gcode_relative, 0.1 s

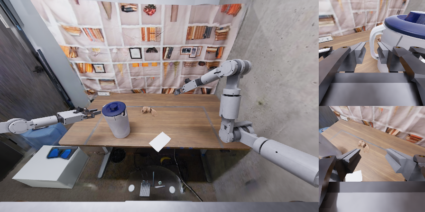R 726 -138 367, 62 36 -70, 50 -87 -1, 58. L 678 444 233, 76 -49 -42, -53 -85 3, 28. Base. Camera 102 1 755, 77 0 -63, 0 -100 0

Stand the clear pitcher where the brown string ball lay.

T1 G91 G1 X0.0 Y0.0 Z0.0 A0.0 B0.0 C0.0 S59.5
T2 G91 G1 X-0.3 Y0.3 Z-0.6 A0.0 B0.0 C0.0 S29.3
